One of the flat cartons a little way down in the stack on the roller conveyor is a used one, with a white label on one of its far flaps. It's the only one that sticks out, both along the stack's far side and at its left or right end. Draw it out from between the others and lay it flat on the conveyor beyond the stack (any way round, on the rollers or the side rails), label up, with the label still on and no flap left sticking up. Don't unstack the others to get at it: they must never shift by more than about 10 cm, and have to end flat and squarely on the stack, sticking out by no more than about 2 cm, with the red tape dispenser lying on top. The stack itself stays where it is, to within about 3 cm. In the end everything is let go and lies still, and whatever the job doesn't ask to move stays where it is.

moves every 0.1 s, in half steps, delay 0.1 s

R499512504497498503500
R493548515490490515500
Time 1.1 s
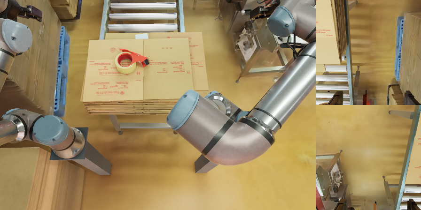C565 R606659419498588547400499497088 L377656416499587549400500498087

R480598531478480532500
R462656542465470553500
R440704547455460571500
R413736542447456590500
R425690528458464574500
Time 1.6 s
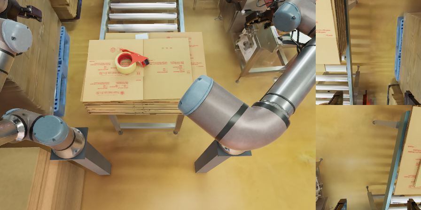C565 R601679425471591530404474485088 L377656416499587549400500498087

R405694517456466584500
R391688505457470591500
R376688495454474600500
R367678486453480604500
R373654481456486598500
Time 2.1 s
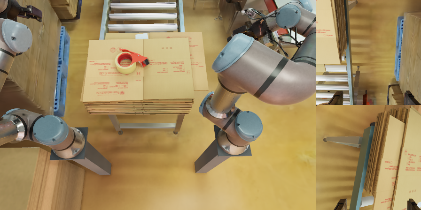C565 R585709427429570502431430482088 L377656416499587549400500498087

R391622480462494584500
R417586483471498562500
R446554488481500541500
R468530492488500522500
R482516495494500511500
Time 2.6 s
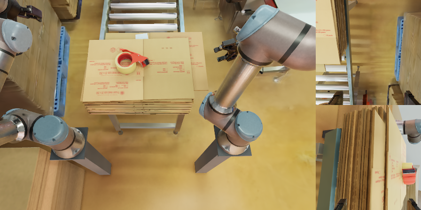C565 R572724424409540490460408494088 L377656416499587549400500498087

R490508498497500506500
R496504499
hold
hold
hold
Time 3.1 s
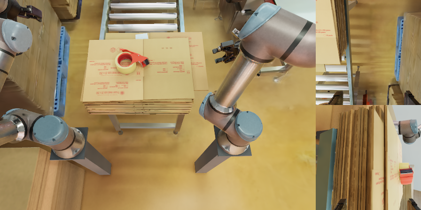C565 R571725424408538490462407495088 L377656416499587549400500498087

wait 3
R486502497501498507500
R451508492500496525500
R408514483501496547500
R375520476499498562500
R365522475499502568500
R383518479498504558500
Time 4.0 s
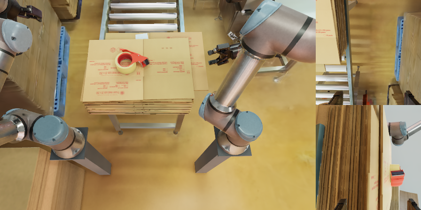C565 R559726422403519488482402495088 L377656416499587549400500498087

R418514484498504541500
R451508492498504524500
R473504495498502513500
R487502498498500507500
R493502498
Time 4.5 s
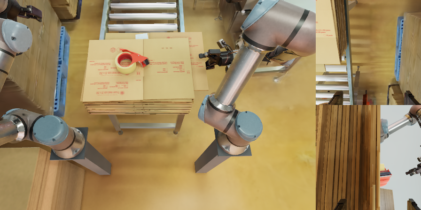C565 R550728420401501490499400496088 L377656416499587549400500498087

hold
hold
hold
hold
hold
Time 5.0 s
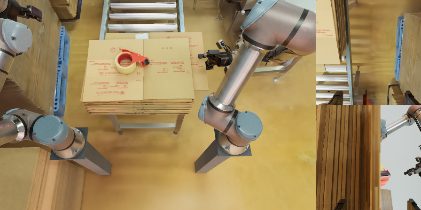C565 R549728420401500489500400496088 L377656416499587549400500498087

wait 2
R503498500501500499460
R503498500501500499460
R501498501501500499460
R500496500
R500496500500500500460
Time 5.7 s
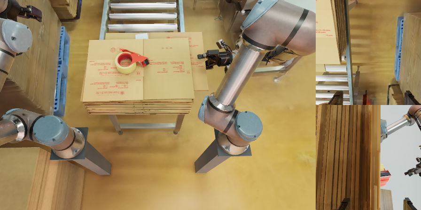C565 R549728420401501489500400496063 L377656416499587549400500498087

R500496500500500500460
R500498500499500501460
R500498500499500501460
R499486499499500499460
R497476500500500494469
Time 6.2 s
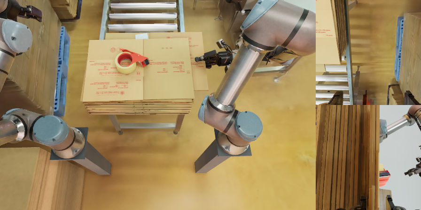C565 R549728420401501489500400496016 L377656416499587549400500498087

R497464500500500492485
R497458500500500489492
R496454499499500487493
R496454499499500487493
R496456499500500489493
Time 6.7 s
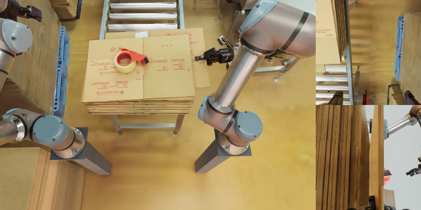C565 R549722420401506489494400496007 L377656416499587549400500498087

R500456500499500490493
R507456502499500490493
R511456503499500490493
R517456506499500490493
R518456507500502492493
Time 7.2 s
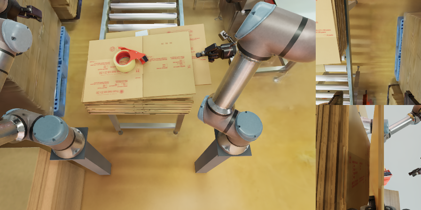C565 R550715420401512489489401496007 L377656416499587549400500498087

R520456509502502490493
R518460507500500492493
R525466509500500492493
R531474509
R538480511
